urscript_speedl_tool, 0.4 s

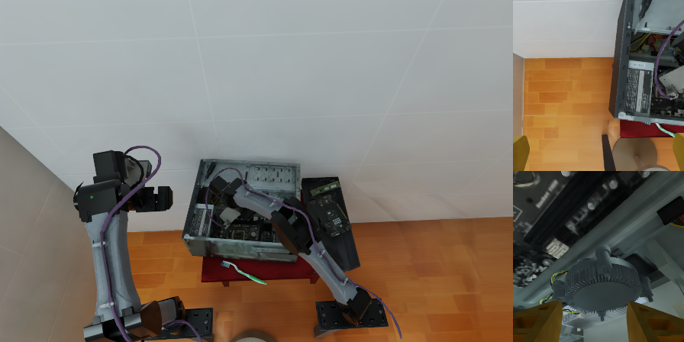R -52 1001 512, 20 92 33, -65 -12 75, 37. L -310 680 377, 0 88 48, 100 -2 3, 93. Camera 1108, -1 82 57, 100 2 0

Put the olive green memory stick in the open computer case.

speedl(in_tool([-0.122, -0.079, -0.154, -0.09, 0.31, 0.49]), a=5) # right
rq_move(151) # right
speedl(in_tool([0.000, 0.000, 0.000, 0.00, 0.00, 0.00]), a=5) # left
rq_move(0) # left
